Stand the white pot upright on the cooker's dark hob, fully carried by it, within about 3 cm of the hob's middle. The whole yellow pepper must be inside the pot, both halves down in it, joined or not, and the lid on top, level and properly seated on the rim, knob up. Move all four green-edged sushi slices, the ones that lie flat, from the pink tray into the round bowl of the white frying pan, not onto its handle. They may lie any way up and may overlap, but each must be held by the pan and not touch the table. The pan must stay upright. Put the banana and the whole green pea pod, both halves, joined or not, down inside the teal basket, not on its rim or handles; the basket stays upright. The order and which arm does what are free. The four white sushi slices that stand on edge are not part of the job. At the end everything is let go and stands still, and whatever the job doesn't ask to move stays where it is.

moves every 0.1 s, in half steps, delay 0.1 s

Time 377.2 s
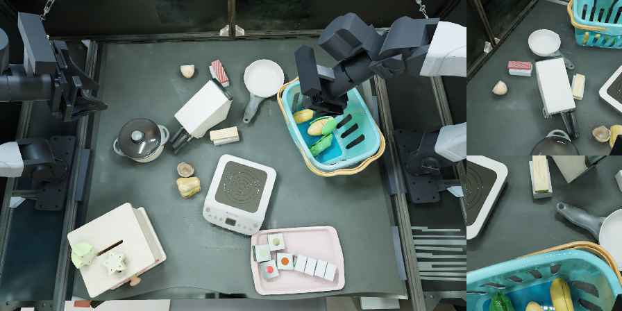C574 R543656322452588496495502600043 L428627320571559538545503411047

R516456423500518484500
R514458425502518484500
R508460424501518486500
R506464424501518486505
R506472424502518484505
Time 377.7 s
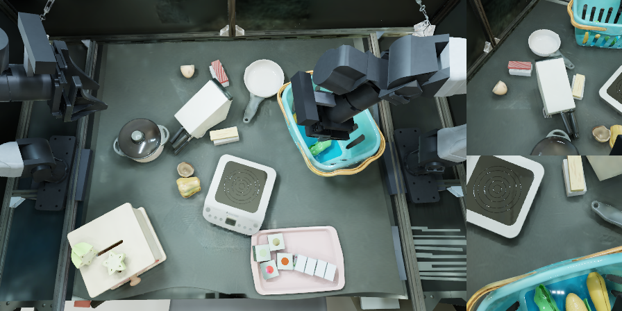C574 R542650304460592497496502600044 L428627320571559538545503411047

R504480424500518482500
R502488426500516482500
R502492426502516482500
R502494424502516484500
R500496422502516484500
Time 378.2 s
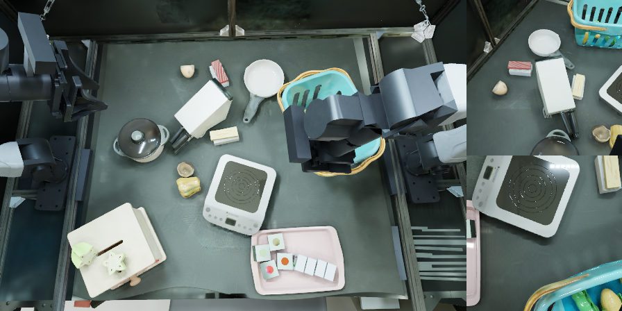C574 R541647287468595497498503600048 L428627320571559538545503411047

R500500422502516484500
R498504423502514484500
R498508423501514486500
R498512423501514486500
R498516423501512486500
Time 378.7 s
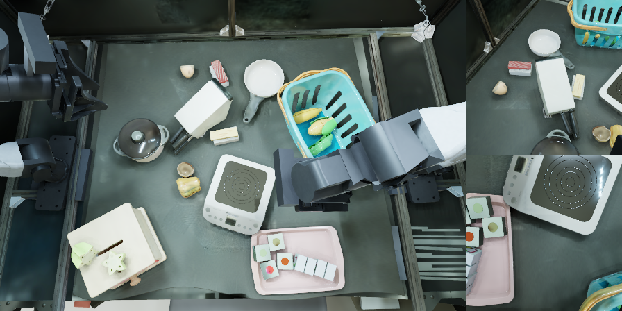C574 R540649270478597497500503600048 L428627320571559538545503411047

R496520423503512486505
R496522423503510488505
R494526423503510488500
R494528425503508490500
R493532427503508490500
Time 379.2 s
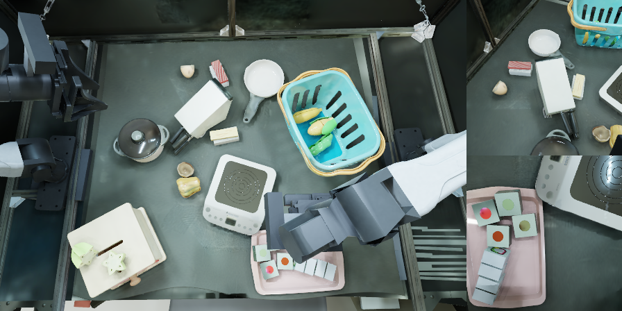C574 R539655254486599498501502600053 L428627320571559538545503411047

R495536427501508490500
R497522451501508492500
R496524457501508492500
R496522461501508494500
R494526457501508494500
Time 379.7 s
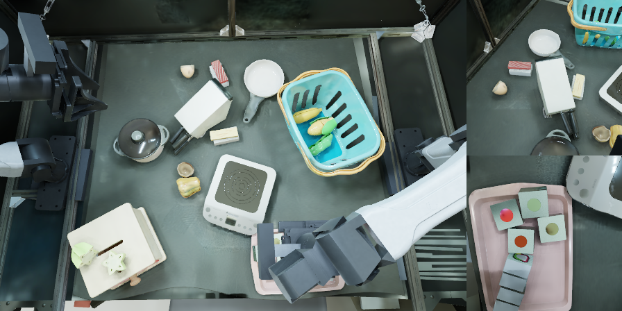C574 R538662243492600500502500600053 L428627320571559538545503411047

R500520464501506494500
R501520470499506494500
R498516478499506494500
R496516479499504494500
R496518479498504496500
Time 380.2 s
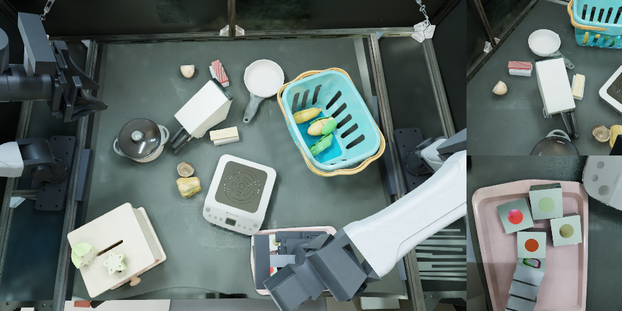C574 R538667239496600501503499600053 L428627320571559538545503411047

R498518482498504496500
R500516482498504496500
R498518480
R496518479498504496500
R496512481
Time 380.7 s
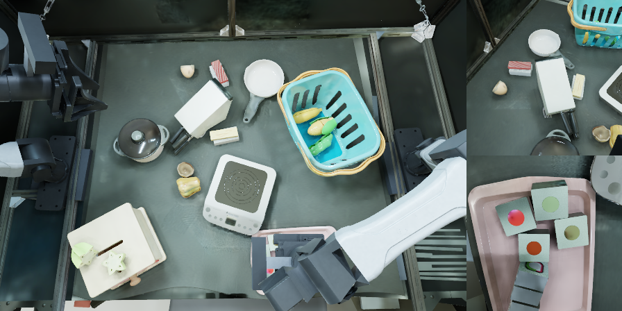C574 R538670238499600502504498600053 L428627320571559538545503411047

R494506483
R493500485
R493498485
R493498485
R493498485
R495500487
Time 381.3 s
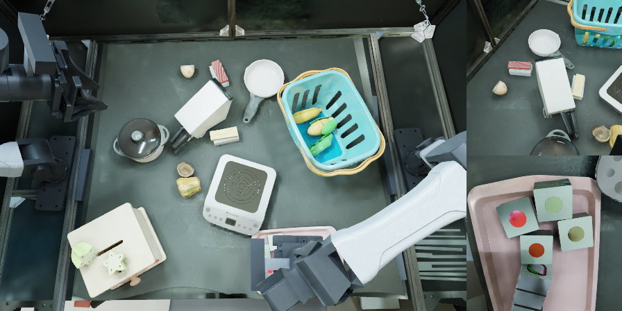C574 R538671237500600501505499600053 L428627320571559538545503411047

R499502494
hold
hold
hold
hold
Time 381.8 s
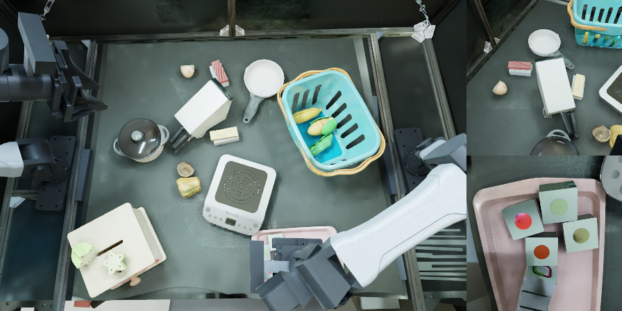C574 R537672235500600501506499600053 L428627320571559538545503411047

hold
R482514502
R461528504
R453542505
R457546508
R465540512502500502500
R475532507
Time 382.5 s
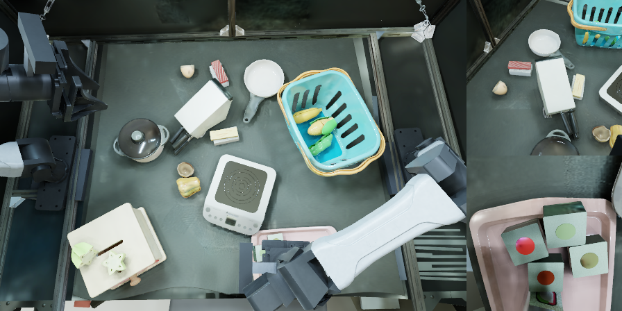C574 R532678235501600501507499600053 L428627320571559538545503411047

R481524504
R485518505
R491520507
R495524512
R499526514
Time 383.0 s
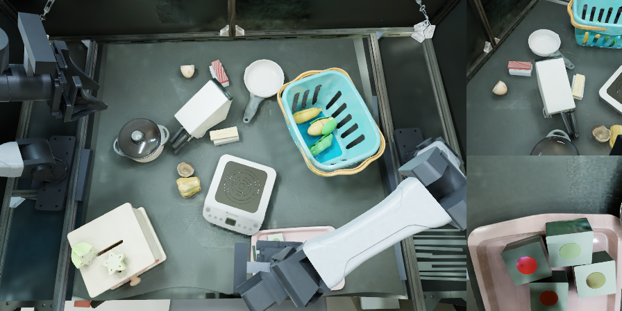C574 R529682234499600500507500600053 L428627320571559538545503411047

R503530514
R503530514
R503528514
R503522514
R503516514
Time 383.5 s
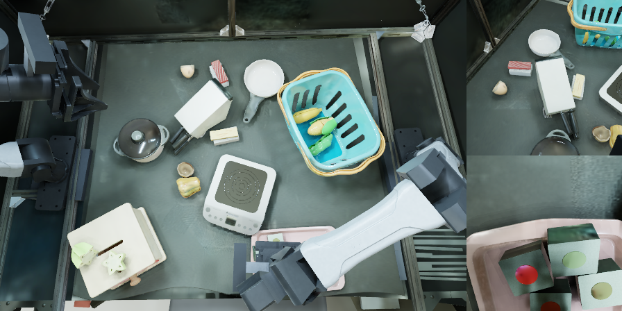C574 R529685233499600500507500600053 L428627320571559538545503411047

R503512514
R502512516
R503510514
R501506512
R499502508
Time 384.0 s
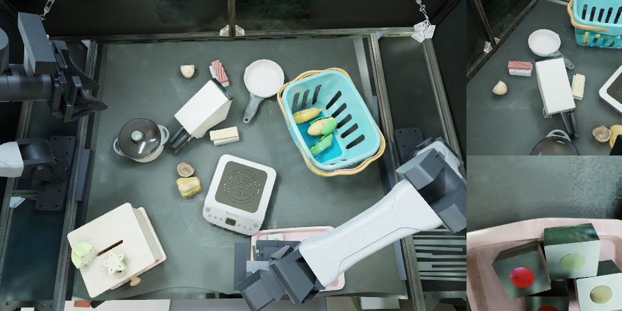C574 R530686234500600500506500600053 L428627320571559538545503411047

R500500504
hold
hold
hold
R500498498500500500493
R500498498500500500493
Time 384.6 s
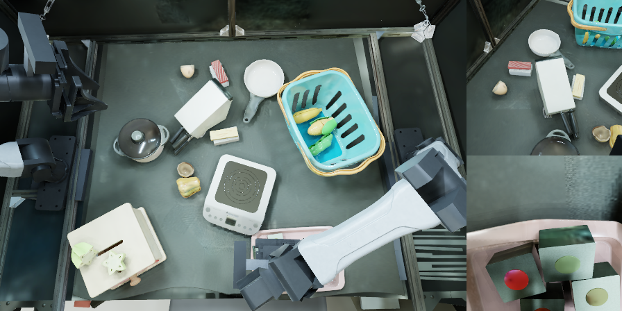C574 R530687235500600501506499600050 L428627320571559538545503411047

R500500498500500500487
R500500498498500500487
R500498498498500500487
R500498498498500500487
R500498498500500500493
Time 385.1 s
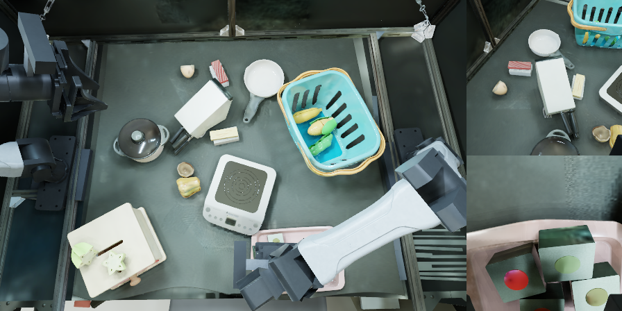C574 R530687235500600501506499600035 L428627320571559538545503411047

R500500500500500500487
R500500500500500500493
R500486498498500500493
R500474500500500500493
R500450500
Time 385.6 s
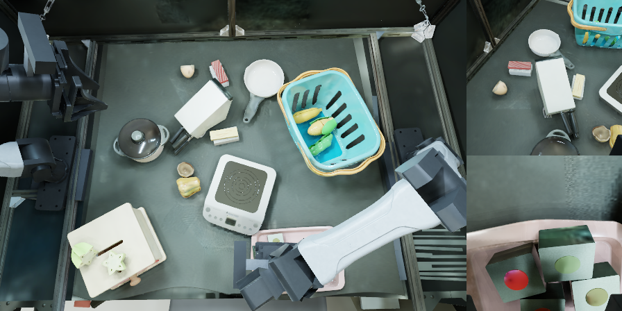C574 R530687235500600501506499600034 L428627320571559538545503411047

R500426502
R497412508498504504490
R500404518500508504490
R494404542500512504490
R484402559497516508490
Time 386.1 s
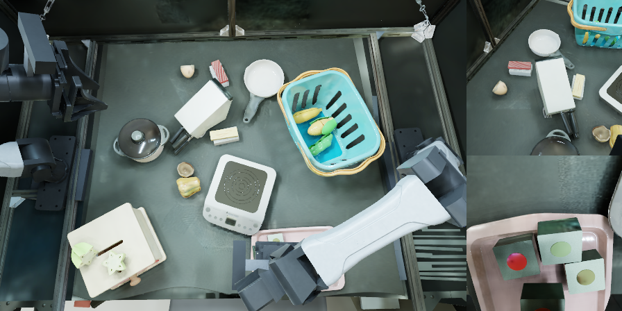C574 R529679236501600502507498600034 L428627320571559538545503411047

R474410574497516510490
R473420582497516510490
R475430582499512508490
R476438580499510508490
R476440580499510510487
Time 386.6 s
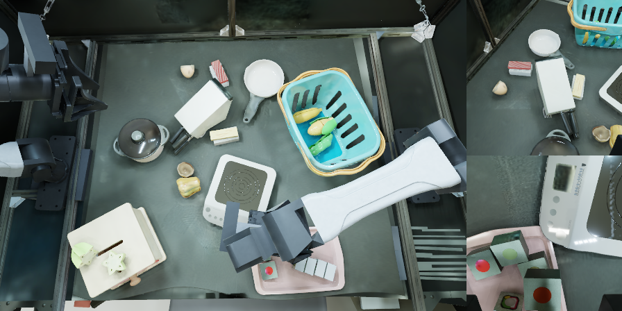C574 R524668251498600500519500598021 L428627320571559538545503411047

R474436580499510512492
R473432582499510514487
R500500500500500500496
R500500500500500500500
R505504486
